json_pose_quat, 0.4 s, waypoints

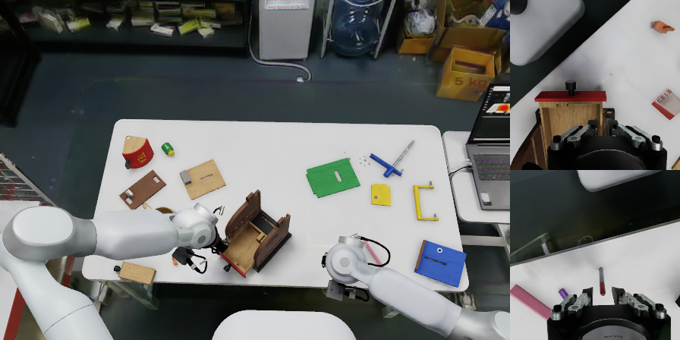R 395 -218 72, 25 -7 -97, 26 97 0, 28. L 447 119 80, 19 -17 -97, 65 76 -1, 13. Camera 48 -13 1338, 46 3 -89, 3 -100 -2
{"right": {"position": [0.395, -0.218, 0.072], "rotation": [0.130, 0.129, 0.983, -0.019], "gripper": 0.028}, "left": {"position": [0.447, 0.119, 0.080], "rotation": [0.118, 0.342, 0.931, -0.046], "gripper": 0.013}}

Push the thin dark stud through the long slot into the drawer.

{"right": {"position": [0.395, -0.218, 0.070], "rotation": [0.131, 0.129, 0.983, -0.013], "gripper": 0.000}, "left": {"position": [0.447, 0.119, 0.081], "rotation": [0.118, 0.342, 0.931, -0.043]}}
